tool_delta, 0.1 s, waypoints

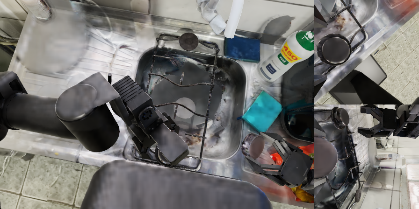R 250 627 41, -79 27 56, 58 0 81, 65. L 12 644 48, 28 90 -34, -77 0 -64, 76. Camera 881, 0 97 24, 100 0 0

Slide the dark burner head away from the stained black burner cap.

R500500499500500500489 L501498522500500500499
